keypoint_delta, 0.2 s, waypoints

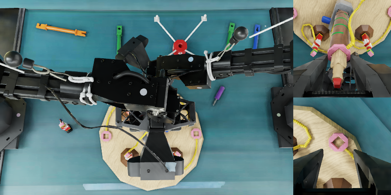R 18 722 238, -12 99 11, 70 0 72, 41. L 21 565 109, 0 100 1, -100 0 -2, 29. Camera 775, 1 96 28, 100 -1 0

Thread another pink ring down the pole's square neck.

R500500500497500497503500503 L497497501512500501492500501
